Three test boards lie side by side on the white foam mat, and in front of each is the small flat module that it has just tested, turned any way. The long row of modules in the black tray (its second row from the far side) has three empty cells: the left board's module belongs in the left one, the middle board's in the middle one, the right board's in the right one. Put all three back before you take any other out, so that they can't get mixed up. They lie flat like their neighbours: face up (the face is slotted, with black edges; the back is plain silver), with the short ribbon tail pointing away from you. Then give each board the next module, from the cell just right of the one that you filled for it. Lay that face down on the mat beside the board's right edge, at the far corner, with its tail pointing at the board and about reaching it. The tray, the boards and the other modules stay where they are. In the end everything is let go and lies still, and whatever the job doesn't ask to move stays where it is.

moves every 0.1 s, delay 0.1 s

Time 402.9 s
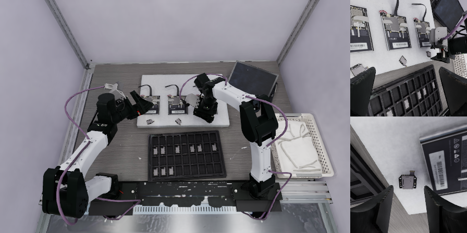C560 R537731382487599503527500596042 L465693378552534578570430485090

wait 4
R499503499499500500500
R499506499
R500508499498500499500
R500509499
R500509499498500499500
R500505500
R500504500
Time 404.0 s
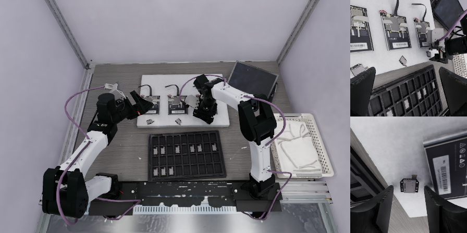C560 R537733381488599501526502596042 L465693378552534578570430485090

R500504500
R500504500
R500504500
R500504500
R500504500
R500503500
R500503500
R500503500
R500503500
R500503500
R500503500
R500503500500500500492
R500503500500500500492
R500503499499500500484
R499503497498500500484
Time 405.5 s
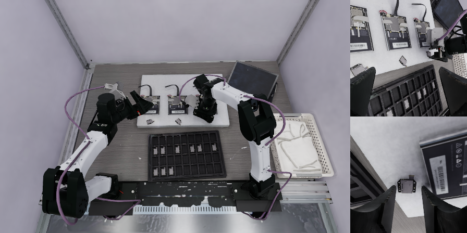C560 R538733382489599503526500597033 L465693378552534578570430485090

R499503495498500501484
R499503494497501501490
R499503494497501501492
R499503494497501501492
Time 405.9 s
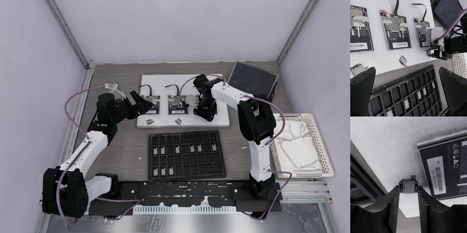C560 R537733383489599503526500597024 L465693378552534578570430485090

R498489497501501503490
R496476500504500505490
R495467501507500506490
R495459502509500507490
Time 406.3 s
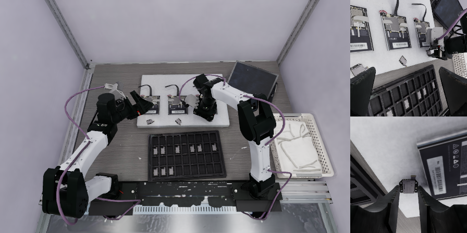C560 R537733383488599503526500597024 L465693378552534578570430485090

R496458503509506507490
R500461503508511505490
R503468503506523504490
R506474503504533504490
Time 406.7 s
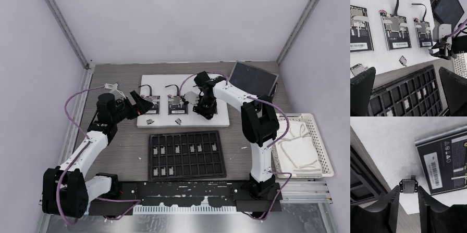C560 R535728383484598507529498596024 L465693378552534578570430485090

R507477504503540503490
R510480506503543503490
R511487505502535500490
R512495505501528498490
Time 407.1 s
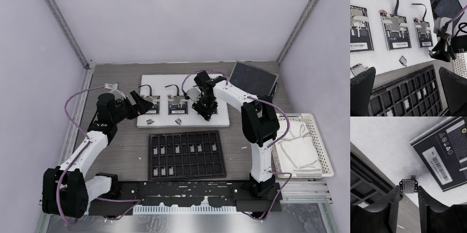C560 R534728382484598508556502583024 L465693378552534578570430485090

R512499504501518497490
R512502504500512496490
R512500504501508496490
R512495504502507496490
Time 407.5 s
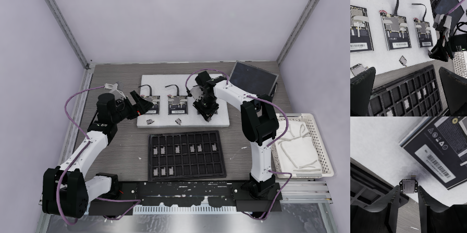C560 R535731382486599508568504573024 L465693378552534578570430485090

R511490505504505497490
R511488506504505497490
R511488506504505497490
R511488506504505497490
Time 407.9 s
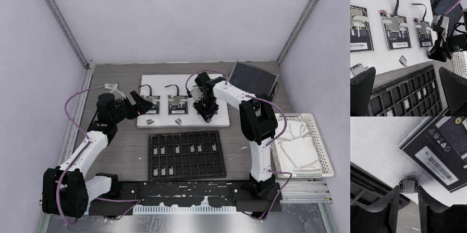C560 R535732382486599507569504572024 L465693378552534578570430485090

R509488505504504498490
R507489504504502499490
R504489502503501500490
R501489501
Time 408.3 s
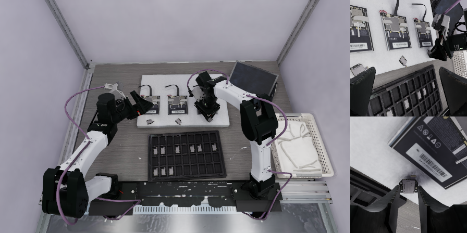C560 R537731383489599509571502570024 L465693378552534578570430485090

R500492499
R500497498
R500501497
R500503497
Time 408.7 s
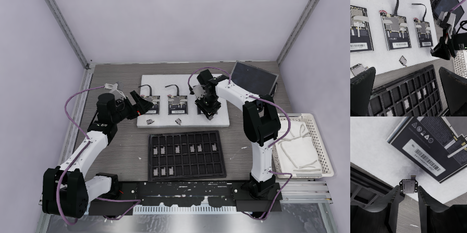C560 R538728384488599512572500570024 L465693378552534578570430485090

R500503498
R500503498
R501503498
R501503499
R501502499
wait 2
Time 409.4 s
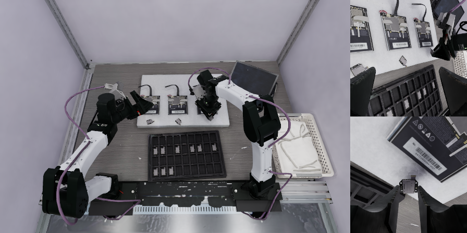C560 R538729383489599511572500570024 L465693378552534578570430485090

R500505500499500499490
R501508499
R501510499498500498490
R501511498497500498490
R500513499497500498490
R500515499496500498490
R500515499496500498490
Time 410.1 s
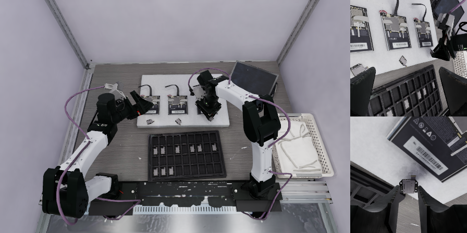C560 R538729383489599510572501570024 L465693378552534578570430485090

R500513499497500498490
R500509500
R499507501
R499507501
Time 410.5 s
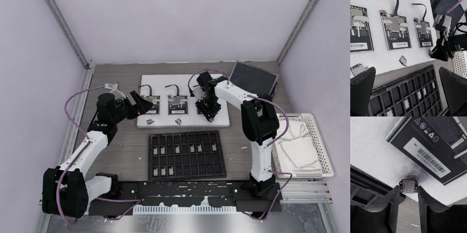C560 R538731382490599508572501570024 L465693378552534578570430485090

R499507501
R499506501
R499504501
R498500502
R498498502
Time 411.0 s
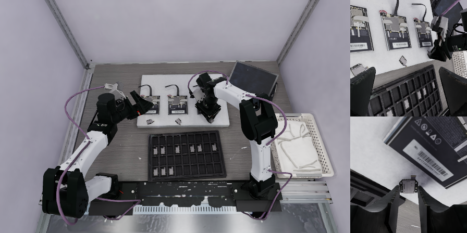C560 R539733382491599507572502570024 L465693378552534578570430485090

R498498502
R498499502
R498499502
R498499502
R498499501
R499499501
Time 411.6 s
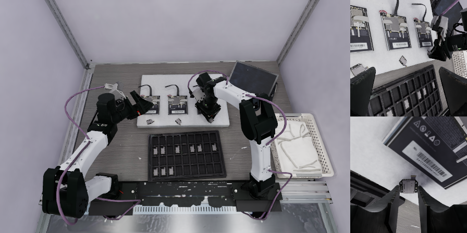C560 R539733382491599507572501570024 L465693378552534578570430485090

hold
hold
R499499500500500501518 L500500500500500500492
R499499500500500501518 L500500500500500500492
R499499500500500501515 L500500500500500500484
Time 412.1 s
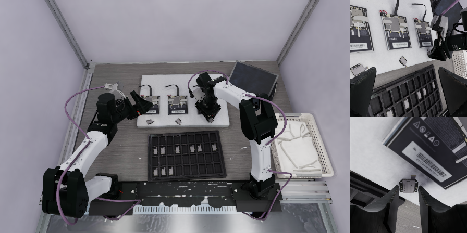C560 R538733382491599507572501569033 L465693378552534578570430485085

L500500500500500500484
L500500500500500500484
L500500500500500500484
L500500500500500500484
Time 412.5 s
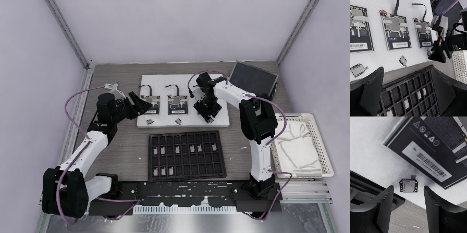C560 R538733382491599507572501569041 L465693378552534578570430485064

L500500500500500500484
L500500500500500500487
L500500500500500500492
hold
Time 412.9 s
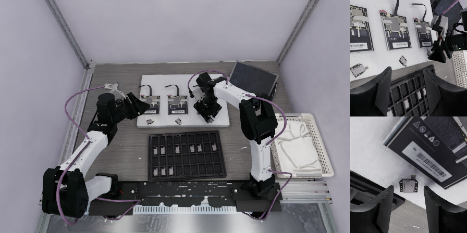C560 R538733382491599507572501569041 L465693378552534578570430485043

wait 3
R499486503504500502500 L500502501500502504500
R497473506508500504500 L500504501499503507500
R497464507510500505500 L500510503498507516500
R496456508512500506500 L500512505498511524500
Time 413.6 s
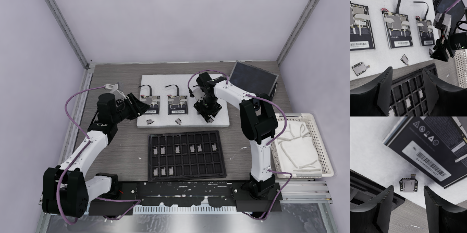C560 R538731383490599509572501570041 L465695377552537577571432485042

R497466506509496504500 L500514508499517533500
R498480503506493502500 L500520506499522539500
R498491500502484499500 L499526503497526543500
R498495498501476498500 L497530500496529544500
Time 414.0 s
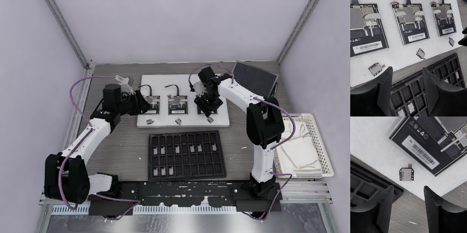C560 R538723385486598517571498571041 L466698381550553568584453475042

R497496497501465497500 L495531498495532544500
R496497495500457497500 L494531497495534542500
R496498493500452497500 L493530496494536540500
R496499493500449498500 L493529495494538539500
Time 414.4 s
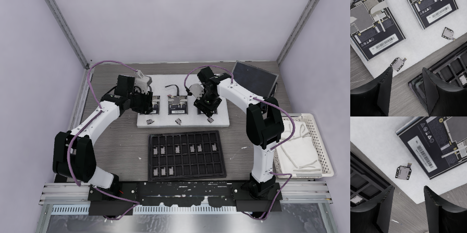C560 R537722385485598514548495587041 L467707383543574551586484451042

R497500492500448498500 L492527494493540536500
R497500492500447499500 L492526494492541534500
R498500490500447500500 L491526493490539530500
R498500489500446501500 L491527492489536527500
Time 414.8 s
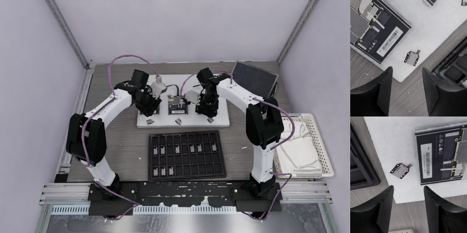C560 R537722384482598507505493600041 L466715384531589532564505423042

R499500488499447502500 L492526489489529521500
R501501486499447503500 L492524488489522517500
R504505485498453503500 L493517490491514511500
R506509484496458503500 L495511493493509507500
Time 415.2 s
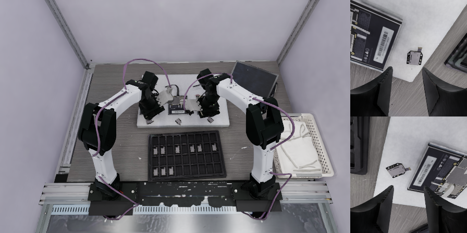C560 R536722384479598500459492591041 L465725382520597515541506409042

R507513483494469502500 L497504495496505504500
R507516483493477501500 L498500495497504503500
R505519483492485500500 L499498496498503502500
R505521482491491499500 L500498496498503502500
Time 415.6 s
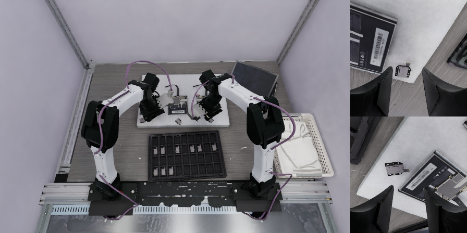C560 R537723384478597495436490576041 L464727382517598512537505407042

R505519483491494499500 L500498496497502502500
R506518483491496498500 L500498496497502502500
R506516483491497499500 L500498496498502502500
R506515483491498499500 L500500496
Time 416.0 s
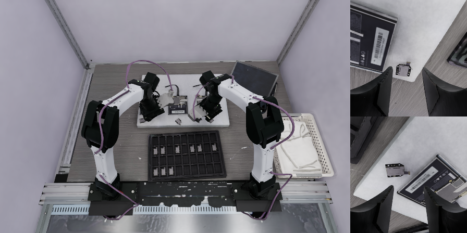C560 R537725384479597493432490573041 L464726382517598511536505407042

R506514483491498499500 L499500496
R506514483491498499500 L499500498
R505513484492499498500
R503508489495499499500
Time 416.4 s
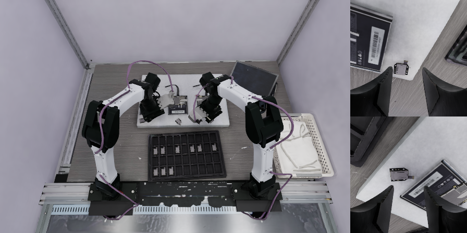C560 R537727381479597489431494572041 L464726381515598510535504406042

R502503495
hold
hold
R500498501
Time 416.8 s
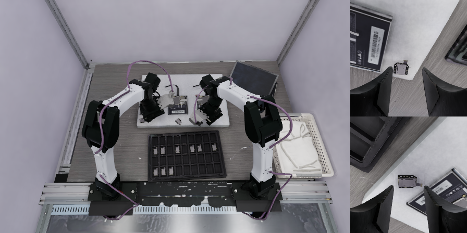C560 R538729379480597485430497572041 L463726381515598510535504406042

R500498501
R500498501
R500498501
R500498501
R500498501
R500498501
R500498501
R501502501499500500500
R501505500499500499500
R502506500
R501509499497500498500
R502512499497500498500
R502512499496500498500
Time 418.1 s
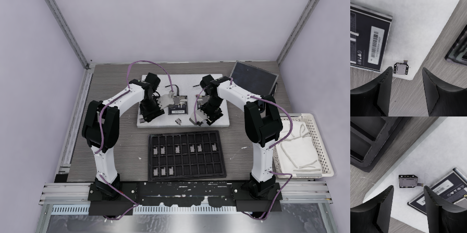C560 R538729379480597485430497572041 L463726381515598510535504406042

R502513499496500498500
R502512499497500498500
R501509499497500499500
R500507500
